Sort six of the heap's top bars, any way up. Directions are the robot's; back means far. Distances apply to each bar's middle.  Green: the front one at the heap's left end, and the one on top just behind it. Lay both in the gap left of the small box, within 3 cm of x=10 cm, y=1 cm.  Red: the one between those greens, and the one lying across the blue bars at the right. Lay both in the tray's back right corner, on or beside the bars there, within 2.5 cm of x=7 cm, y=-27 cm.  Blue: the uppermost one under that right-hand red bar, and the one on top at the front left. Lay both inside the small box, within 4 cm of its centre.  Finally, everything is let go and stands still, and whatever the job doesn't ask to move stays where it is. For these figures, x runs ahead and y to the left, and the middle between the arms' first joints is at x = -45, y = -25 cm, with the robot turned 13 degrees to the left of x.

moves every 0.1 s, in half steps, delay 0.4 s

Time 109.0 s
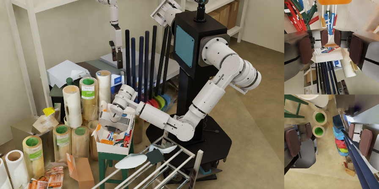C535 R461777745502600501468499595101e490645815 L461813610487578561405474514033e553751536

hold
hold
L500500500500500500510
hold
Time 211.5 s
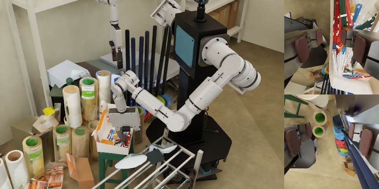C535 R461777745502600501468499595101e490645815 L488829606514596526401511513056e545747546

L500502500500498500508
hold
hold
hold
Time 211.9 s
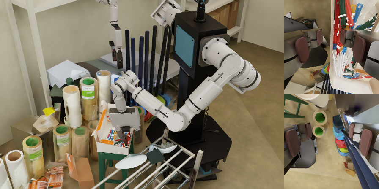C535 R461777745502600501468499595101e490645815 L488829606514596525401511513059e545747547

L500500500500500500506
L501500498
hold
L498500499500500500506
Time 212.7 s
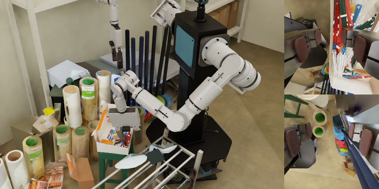C535 R461777745502600501468499595101e490645815 L488829606514596525401511513062e545747546

hold
hold
L501500498501498498505
hold
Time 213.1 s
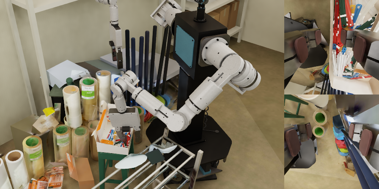C535 R461777745502600501468499595101e490645815 L488829606514596525401511513061e545747547

hold
hold
hold
hold
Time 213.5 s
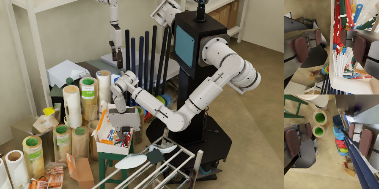C535 R461777745502600501468499595101e490645815 L488829606514596526401511513060e545747547

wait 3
L499486496
L499470491
L502464488
L507464486
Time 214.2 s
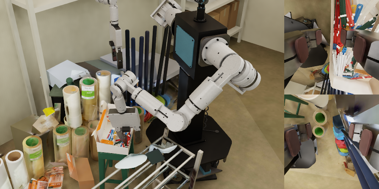C535 R461777745502600501468499595101e490645815 L488829606515595526401512512060e544747546

L511466481
L511468476
L510472472
L509474469
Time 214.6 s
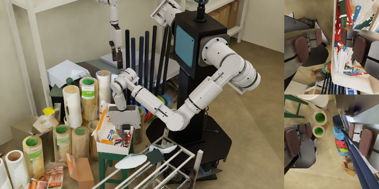C535 R461777745502600501468499595101e490645815 L489824605515595526402512513060e544745545

L503486480
L500498494
hold
hold
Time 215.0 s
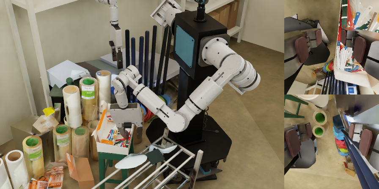C535 R461777745502600501468499595101e490645815 L491817600514595526401511513060e544744542

L501494485
L500488472
L500486466
L500490466
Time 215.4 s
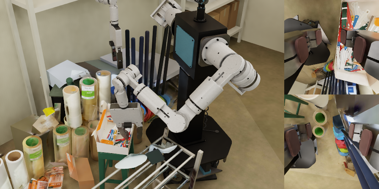C535 R461777745502600501468499595101e490645815 L491815598514596526401511513060e545743540

L500494466
L500496466
L500500500500500500500
L500500500500500500505
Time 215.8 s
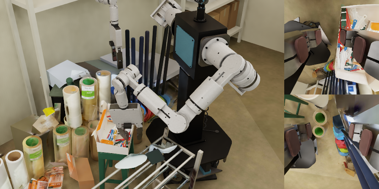C535 R461777745502600501468499595101e490645815 L491813594514595526401511513060e545742538

L503500497
L502502490
hold
L500500500500500500506
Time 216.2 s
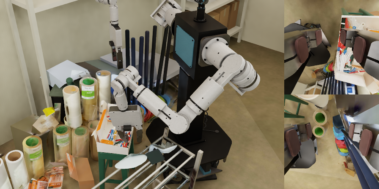C535 R461777745502600501468499595101e490645815 L491813591514596526401511512061e546741536

hold
hold
L500500500500500500508
hold
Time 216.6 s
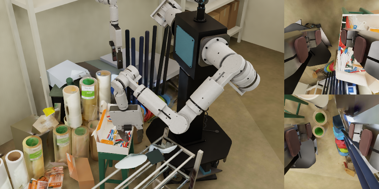C535 R461777745502600501468499595101e490645815 L492813590515596526402512513061e545741536

hold
L500500500500500500505
L499500502500500500505
hold
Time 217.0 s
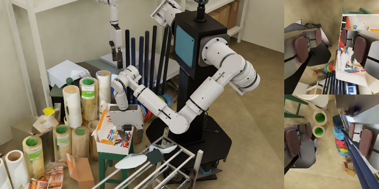C535 R461777745502600501468499595101e490645815 L492813590515596526402512513059e545741536

hold
L501498498500500500508
hold
hold
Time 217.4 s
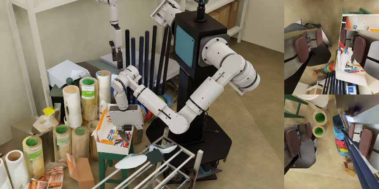C535 R461777745502600501468499595101e490645815 L492813590515596526402512513056e545741536

L500500500500500500506
hold
hold
hold
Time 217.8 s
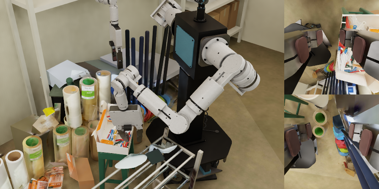C535 R461777745502600501468499595101e490645815 L492813590515596526401512513058e545741536

L500500500500500500507
hold
hold
L500500500500500500508
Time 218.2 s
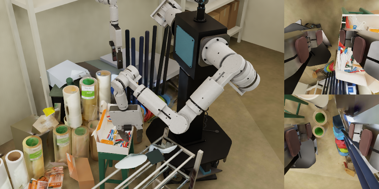C535 R461777745502600501468499595101e490645815 L492813590514596526401512513059e545741536

hold
hold
hold
L500500500500500500505
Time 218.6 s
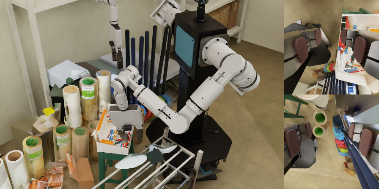C535 R461777745502600501468499595101e490645815 L492813590514596526401512513063e545741536

hold
hold
L500500500500500500508
hold
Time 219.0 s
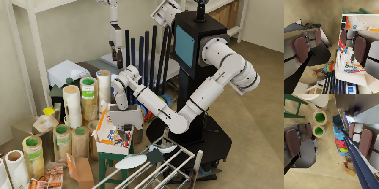C535 R461777745502600501468499595101e490645815 L492813590514596526401512513061e545741536

hold
L500500500500500500506
hold
hold
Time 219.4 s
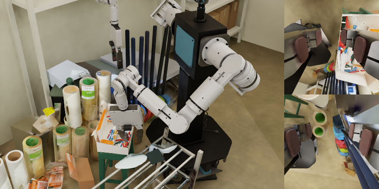C535 R461777745502600501468499595101e490645815 L492813590514596526401511513059e545741536

hold
L500500500500500500507
hold
hold
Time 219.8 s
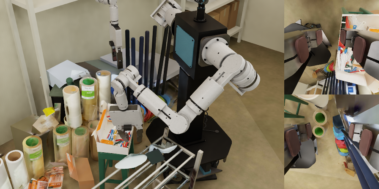C535 R461777745502600501468499595101e490645815 L492813590514596526401511513057e545741536

L500500500500500500507
hold
hold
hold
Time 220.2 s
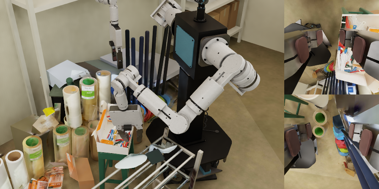C535 R461777745502600501468499595101e490645815 L492813590514596526401511513059e545741536

L500500500500500500505
hold
hold
L500500500500500500509
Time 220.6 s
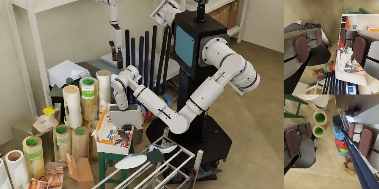C535 R461777745502600501468499595101e490645815 L492813590514596526401511513061e545741536

hold
hold
L500500500500500500505
hold
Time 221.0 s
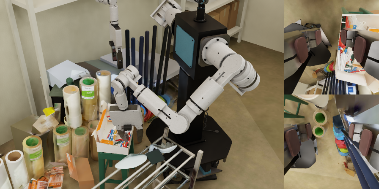C535 R461777745502600501468499595101e490645815 L492813590514596526401511513062e545741536

hold
hold
L500500500500500500508
hold
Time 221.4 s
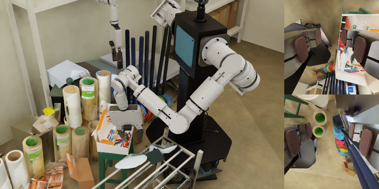C535 R461777745502600501468499595101e490645815 L492813590514596526401511513060e545741536

hold
L499500502500500500507
hold
hold
